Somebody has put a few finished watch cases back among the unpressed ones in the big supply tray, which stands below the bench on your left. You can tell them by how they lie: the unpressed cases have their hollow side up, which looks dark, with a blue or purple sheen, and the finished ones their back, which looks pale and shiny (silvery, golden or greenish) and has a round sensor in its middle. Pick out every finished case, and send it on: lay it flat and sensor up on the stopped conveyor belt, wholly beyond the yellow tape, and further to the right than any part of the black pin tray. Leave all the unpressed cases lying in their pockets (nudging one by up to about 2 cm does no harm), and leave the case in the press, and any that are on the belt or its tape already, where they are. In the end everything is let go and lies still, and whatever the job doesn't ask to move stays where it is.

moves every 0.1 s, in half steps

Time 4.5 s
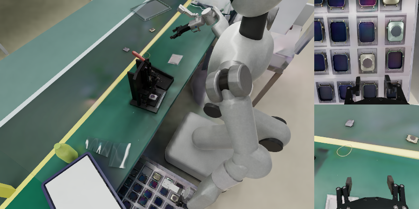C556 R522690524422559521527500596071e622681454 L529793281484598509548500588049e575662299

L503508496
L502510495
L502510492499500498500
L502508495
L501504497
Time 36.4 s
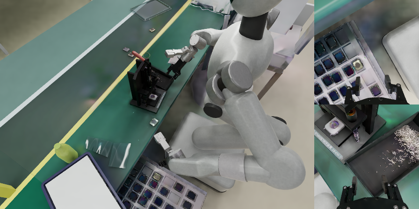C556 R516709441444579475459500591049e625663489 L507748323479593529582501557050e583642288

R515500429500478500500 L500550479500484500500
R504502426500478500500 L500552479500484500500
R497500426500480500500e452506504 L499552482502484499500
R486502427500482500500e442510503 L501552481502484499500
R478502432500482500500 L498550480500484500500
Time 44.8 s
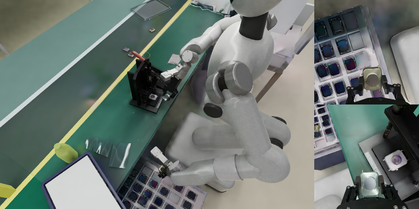C556 R510711405453579459434500575037e592658494 L505764315475593525571500570038e582651293

R529498568499514498490 L496438518501516502490
R527496572502514499490 L496436518500518500490
R528496569502514499490 L496438518498518501490
R525498569500516500490 L495438519498520501490
R522498572500518500490 L496438521500520500490
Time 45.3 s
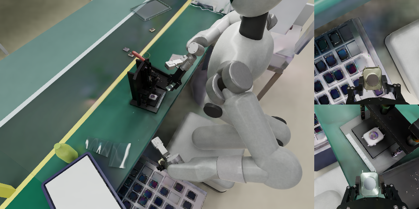C556 R515709423448578466445500583037e605651502 L504748320479593529582500558038e582642287

R521500573501516497490 L494438517498520501490
R511498572499516498490 L496440521497520499490
R503498574500518500490 L495440524497522499490
R501500575500520500490 L492442523498522501490
R493500573500520500490 L492450523498522501490
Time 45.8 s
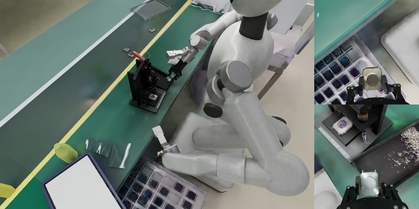C556 R516708441444578474458500591037e616644506 L503732326485594532591500542038e578634282

R484502573502520499490 L491454526497524499490
R479502572502520499490 L491458526497524499490
R472500569500520500490 L490464524498522501490
R464500566500520500490e502512495 L490470524498522501490
R462500563500520500490e495518491 L491472526498522501490e476502495
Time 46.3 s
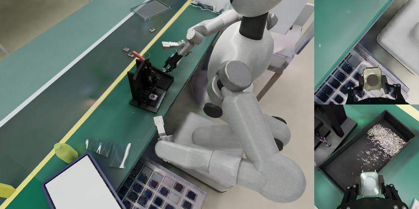C556 R509708459440579485475499597037e618642506 L501723332493594533597500522038e571629278

R461504552499520498490 L490476526498524501490e474506494
R459506553499520498490 L485478531499522503490
R453502552498518501490 L486478528499522503490
R453500554501518502490 L489482529498522501490
R451500555501518502490 L486486528497524502490
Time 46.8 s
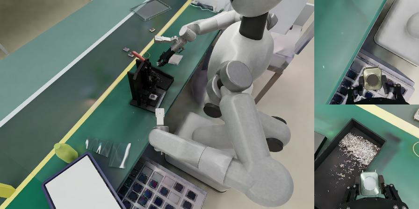C556 R498709473439579496492500600037e613646505 L499718339499595532600500503038e562629277

R453498552498518501490 L489488529498524501490
R452498553500518500490 L490492531498522501490
R450498554500518500490e466526485 L490494531499522503490
R451498551498518501490e467526482 L489496529498522501490
R455504551498520501490 L488498527498522501490
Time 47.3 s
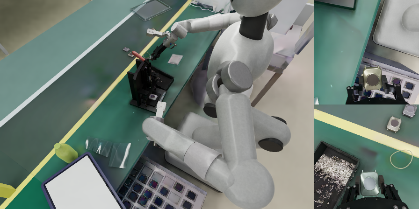C556 R487709488439579506509500600037e605651502 L497716347505595530599501483038e548627276

R456506552500520500490 L487498530498524501490
R453500552500518500490 L489500529498522501490
R451498551498518501490 L486500528498522501490
R450498554499518503490 L487500530498522501490e427466514
R451498551501518502490 L486500528499522503490
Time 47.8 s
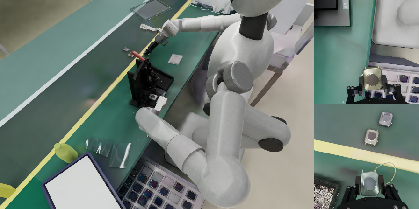C556 R476710502441579516526500597037e594653499 L495716355510596528593500464038e531621279

R452500553500518500490 L487500526499524503490
R449500552500518500490 L488500527498524501490
R450502554501518502490 L487500526497522502490
R451510551501516502490 L487504526497522502490
R453518552500514500490 L488508527497524502490
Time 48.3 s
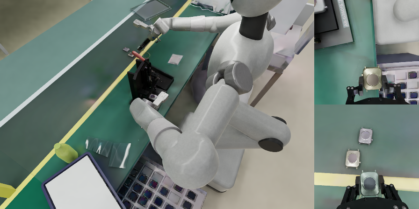C556 R465712516444579525541500591037e581652494 L493716363515596525584501446038e511606289

R456522548500514500490 L490512526494524501490
R457532542501512502490e439492465 L493518529498516501490
R463542532500508500490 L497524527498510501490e462502542
R471544521497506499490 L500526521497506499490
R480524514 L499518514
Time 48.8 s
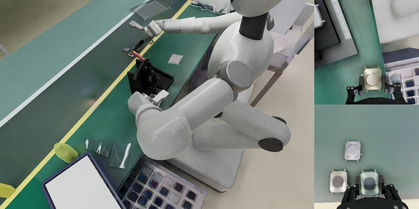C556 R456721526446579529549501587037e568649487 L492721369517596521578500437038e498602301

R491516505 L498516505
R496516500 L498518501
R499512498502500499514 L497512499501500502514e501512497
R499504498502500499514 L497504499500500500513e503510494
R499500498501500502512 L497500499500500500512
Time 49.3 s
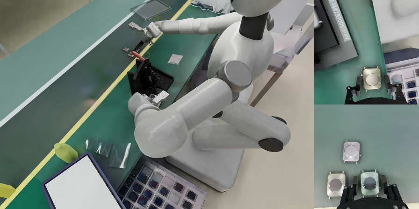C556 R455723526446579530549500587048e565648486 L492723370517596521577500436048e497603303

hold
hold
R503506501
hold
R506474494 L497472495
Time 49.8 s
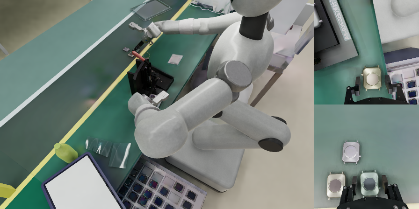C556 R456722526446579530549500587050e566649486 L492722369517596520577500436050e497603302

R513444490 L497442490
R510458497 L495456498
R505488502 L493484504
R502502499
hold
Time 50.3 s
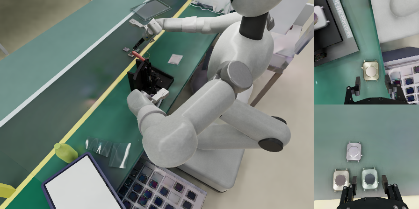C556 R457716525446579530549500587050e571650490 L491716369517596521577500436050e502602297

hold
R518486479500492500500 L501498493502496499500
R534474458500486500500 L503498485502492499500
R544474452500484500500 L504498482502490499500
R548484450499482498500 L502498483502490499500
R548488447500482500500 L500498484503490501500
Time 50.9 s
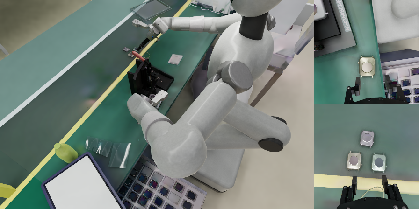C556 R465710514442579523537500593050e583652495 L491716365516596523582500442050e507605292

R549490449502482499500 L502498483503490501500
R550496446501482497500 L503496485503488498500
R549498445500482500500 L501496486503488498500
R549502445500482500500 L500498484503490501500
R552504445499482498500 L502498483503490501500
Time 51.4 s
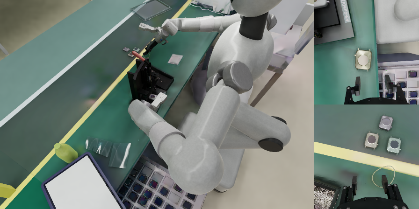C556 R476708500439578513522500598050e596653499 L492715360514595526586501450050e516611285

R551504444499482498500 L503498485503490498500
R549504445500482500500 L499496487504490500500
R550506442500480500500 L497496486503488501500
R551504444502480499500 L499496487503488501500
R550504446502482499500 L501496486503490501500
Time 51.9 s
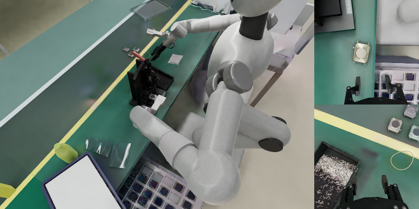C556 R488708485438578503505500600050e607652501 L492715356511595530591502458050e527618279

R549502445500482500500 L505498484502490499500
R550504442499482498500 L502500483502490499500
R549504445501482497500 L502500483502490499500
R548502443502482499500 L501498481502490499500
R550502442500480500500 L501498481502488499500
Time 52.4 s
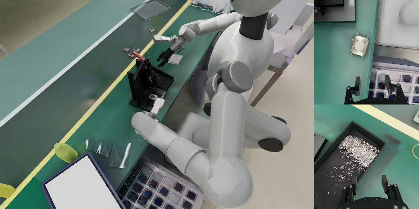C556 R500708470439579493488500599050e615649503 L492714351509594532594502466050e536623277

R548502443500480500500 L502498483502490499500
R547504446502482499500e530496499 L504498482502490499500
R547502441499482498500e526498497 L504498482503490501500
R548504438499482498500 L504500482503490501500
R542504440500480500500 L504498482503490498500e523494496
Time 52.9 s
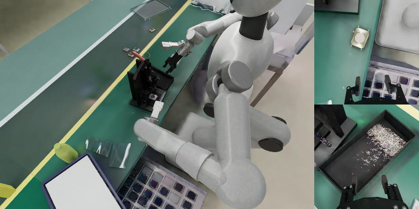C556 R511708456441579483472500596050e620647503 L492714347507593535597502475050e544625276

R538504433499480498500 L501498481503490498500e520492495
R533502433500480500500 L500500479502490499500
R524502429500480500500 L501500481502488499500
R517504424499480498500 L503498480502488499500
R510502423498480501500 L503498480502490499500
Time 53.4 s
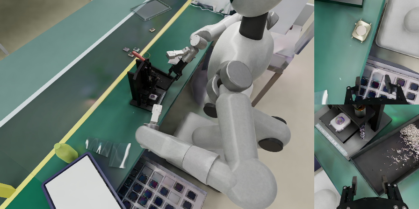C556 R518709439445579473456500590050e618649502 L492713342504593537599502484050e551625275

R500500422499480503500 L503500480502490499500
R492502422498480501500 L503500480502490499500
R488500422498480501500 L503498480502490499500
R482502427500482500500 L501498481502490499500
R475504427500482500500 L501498481502488499500
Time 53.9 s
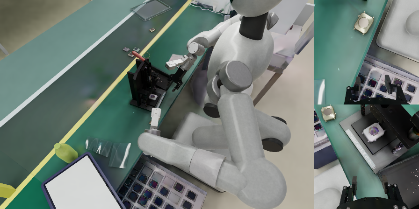C556 R516711420451579464441500581050e607656498 L493713338501592539600502493050e557626275

R470502427499484503500 L503498480502488499500
R471502429499484503500 L503500480502490499500
R473504428498484501500 L503500480502490499500
R470502430501486502500 L501498481502490499500
R467502429501488502500 L503498480502488499500
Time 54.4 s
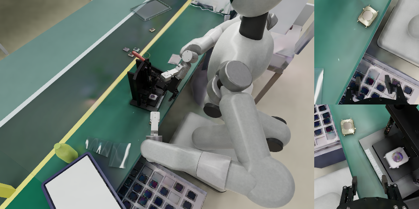C556 R509713403455579458432500573050e592661490 L493713333498591540600502502050e562627276

R466502427498488501500e427500468 L503498480502488499500
R468502431500488500500e428494470 L503498480502490499500
R464500436502490503500 L501498481502490499500
R465500430501490502500 L501500481502490499500
R470502434500492500500 L501500481502490499500
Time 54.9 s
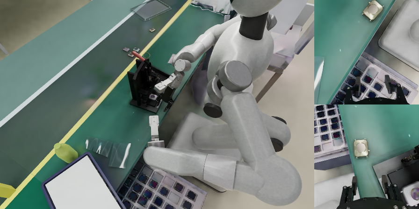C556 R502714386459579454426500567050e577662481 L493712329495591542599501511050e567627277

R478500457 L502500487502494499500
R483500466499496503500 L501498490502494499500
R482502469501496502505e466486485 L501498490
R482500469500498500505e463484484 L501500490500494500500
R482498476 L502500492
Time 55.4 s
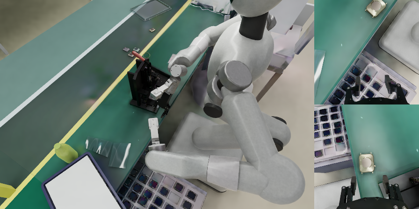C556 R497714378460579453424501565054e569661475 L493712326493590542599500515050e569627277

R486498480 L501498493502496499500
R490500483 L500498496
R492500486501498502500e481486495 L500500496
R493500488e478482498 L500500496500498500500
R490498490 L500500496
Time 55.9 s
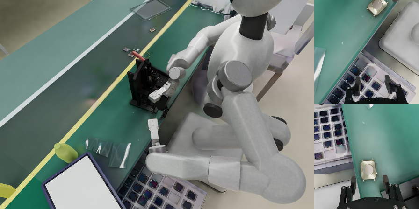C556 R495715375460579453424500565054e565659473 L493712325493590543599500517050e570627278

R491500489 L500500496500496500500
R496500489 L500498496e509506504
R497500495
Re492492502
Re493492504
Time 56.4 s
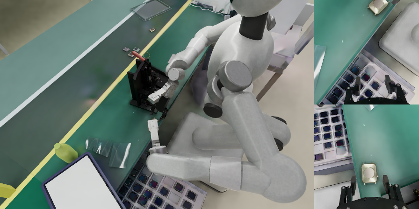C556 R495715373460579453424500565054e563658471 L493712325492590542598500519050e571628278

hold
hold
hold
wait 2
R489518485500496500500
R480534472
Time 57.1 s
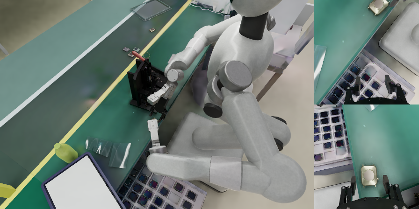C556 R493717371461579453423500564054e562658470 L493712325492590542598500519050e571628278

R482526480
R493518488
R496522493
R500522496
R502518499
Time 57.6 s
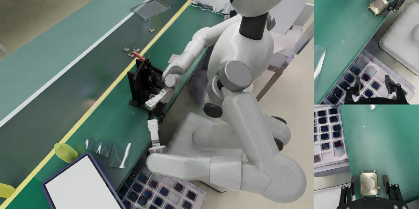C556 R491722369461579453423499563054e560658467 L493712325492590542598500519050e571628278

R502508499499498498460
R502504499499498498460
R500500500500500500460
R500500500501500502464
R502500499500500500464
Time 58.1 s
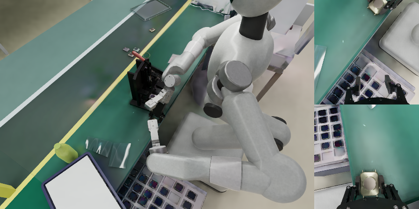C556 R491723369461579452422500563037e560658467 L493712325492590542598500519050e571628278

R502500499500500500464
R505472504
R509442508
R502454508
R497484506
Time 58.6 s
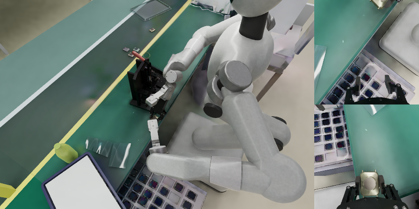C556 R492716370461579452422500563037e561657469 L493712325492590542598500519050e571628278

R498502505
R497500504
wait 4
R515496526
R531494551500504500490
R536494564500506500490
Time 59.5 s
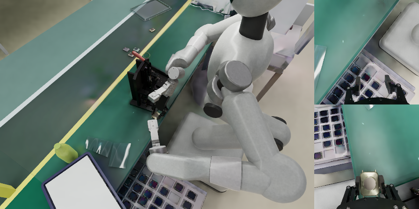C556 R496714376460579453423500564037e565657475 L493712325492590542598500519050e571628278

R538496563499508498490
R536494564500508500490
R536494564500508500490
R535496565499510498490
R534496568499512498490
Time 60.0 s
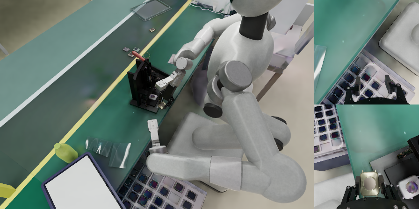C556 R504713392457579456428500570037e577656488 L493712325492590542598500519050e571628278

R533496566500512500490
R532496565500512500490
R530496566499512498490
R530496566499512498490
R529494568500514500490
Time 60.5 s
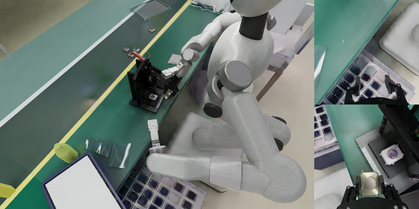C556 R511711409452579460436500577037e592653498 L493712325492590542598500519050e571628278

R528496569500516500490
R528496569500516500490
R526496570502516499490
R522498572501516497490
R519498570499514498490
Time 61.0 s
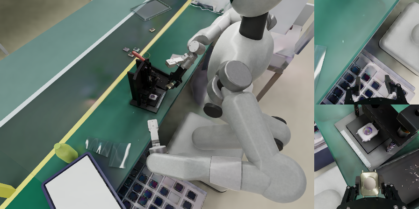C556 R516709426448579467447500585037e606646505 L493712325492590542598500519050e571628278

R513498571500516500490
R507496574500518500490
R506498572500518500490
R497498573502518499490
R490500572500518500490
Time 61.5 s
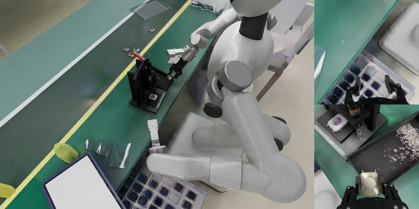C556 R517708444443579475460500592037e616639508 L493712325492590542598500519050e571628278

R484498573500520500490e528492500
R481502573502520499490e520500498
R477504566500518500490
R475504565499518498490
R467502564500520500490
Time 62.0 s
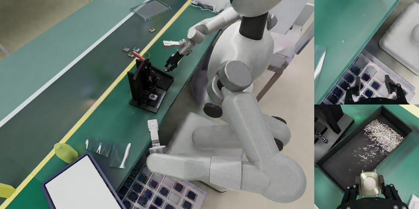C556 R511709462441579485477500597037e619638508 L493712325492590542598500519050e571628278

R461500566501520502490
R462498558500518500490
R460498559500518500490
R458498560501516502490
R458500560501516502490
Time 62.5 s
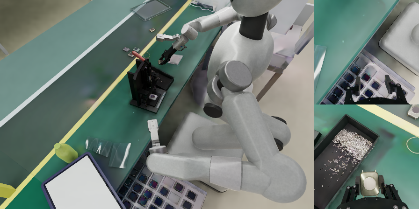C556 R502709478439579496493500600037e616640508 L493712325492590542598500519050e571628278

R458498560500518500490e482522492
R460498559500518500490e478524489
R462504554498518501490
R464506555498518501490
R459500558498518501490
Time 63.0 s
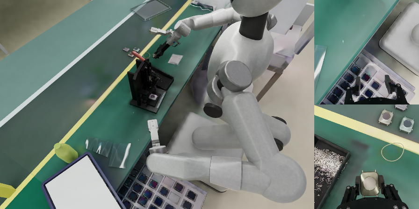C556 R492709494439579506509500600038e610644506 L493712325492590542598500519050e571628278

R459498558500518500490
R459496558501518502490
R457498559501518502490
R459498558500518500490
R459498558498518501490
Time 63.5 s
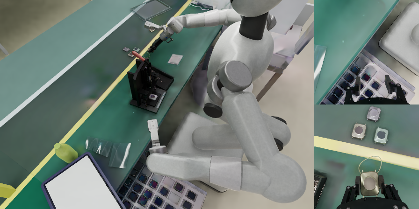C556 R483710510441579516525499597038e601646504 L493712325492590542598500519050e571628278

R457496559499518503490e458518482
R459498558500518500490e455516482
R459506553498516501490
R458508556498516501490
R459504558500518500490
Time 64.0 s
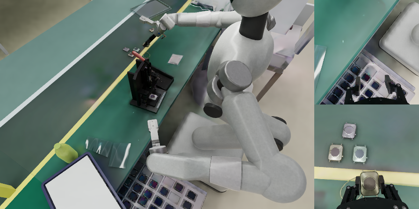C556 R474711525444579525541500591038e590648501 L493712325492590542598500519050e571628278

R459512553501514502490
R459522553501514502490
R464530555500514500490
R464536541500510500490
R469538531502506499490
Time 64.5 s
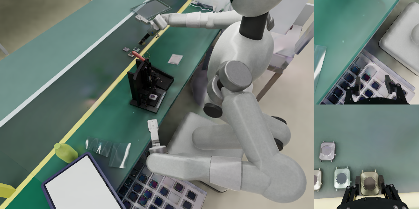C556 R466718539447579531551500586038e576646495 L493712325492590542598500519050e571628278

R479530516
R488514507
R494506501
R496512497
R496518497
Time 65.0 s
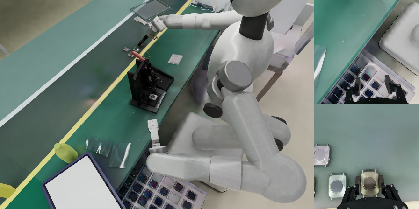C556 R464722541447579532551500586038e570645492 L493712325492590542598500519050e571628278

R498512497500500500514
R498504497500500500514
R498500497500500500512
R498502497
R498502497
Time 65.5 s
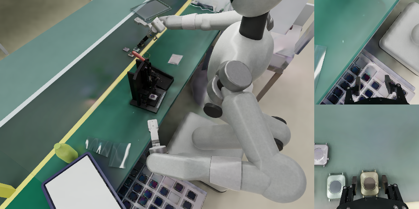C556 R464723541448579532552500586050e569645491 L493712325492590542598500519050e571628278

R498500497
hold
R506472494
R513444490
R512460498e534510515
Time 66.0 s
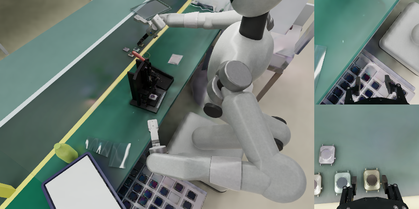C556 R464716539447579532551500586050e573646494 L493712325492590542598500519050e571628278

R509490504e514512501
R505510497
R500506496
hold
hold
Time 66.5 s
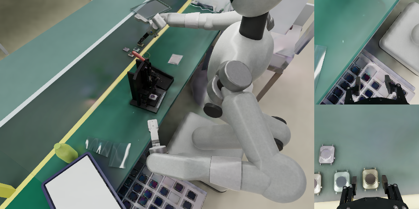C556 R465716540447579532552500586050e576647495 L493712325492590542598500519050e571628278

hold
R531462494500500500510
R559424487500500500510
R576404492501500502517
R577408491500500500512
R548444496500500500508
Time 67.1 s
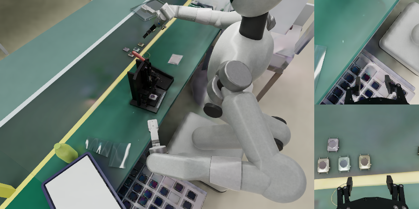C556 R478697536447579532552500586069e591648501 L493712325492590542598500519050e571628278

R520480503
R506502499
hold
hold
hold
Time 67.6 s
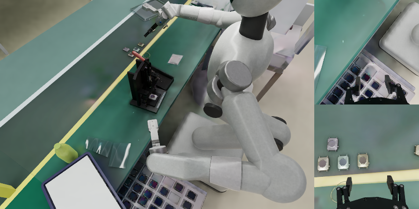C556 R480696536447579532552500586070e593648502 L493712325492590542598500519050e571628278

hold
hold
hold
hold
hold
